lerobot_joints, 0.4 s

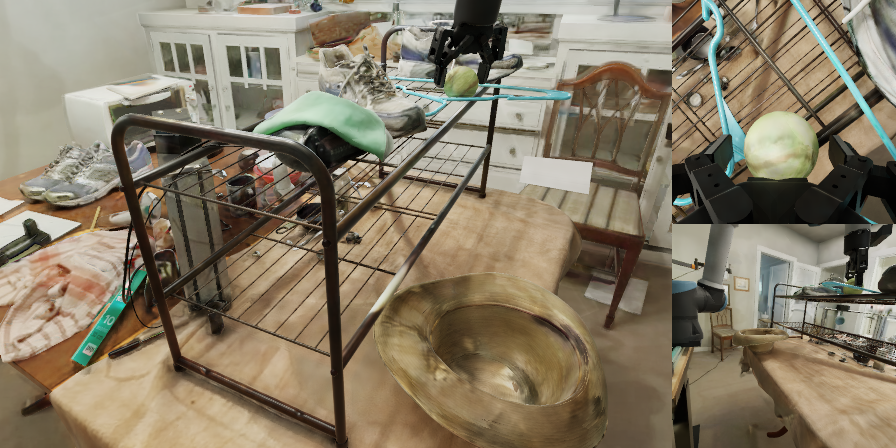R joints -226 -74 87 -110 -86 -8, 545 -345 345, 14 -5 -99, -60 -80 -4, 85. Camera 279 522 553, 47 -73 -50, -85 -52 -3
{"j1.pos": -225.8, "j2.pos": -74.4, "j3.pos": 87.1, "j4.pos": -110.3, "j5.pos": -86.2, "j6.pos": -8.4, "grip.pos": 100}

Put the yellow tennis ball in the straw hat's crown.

{"j1.pos": -225.8, "j2.pos": -74.4, "j3.pos": 87.2, "j4.pos": -110.4, "j5.pos": -86.3, "j6.pos": -8.4, "grip.pos": 49}
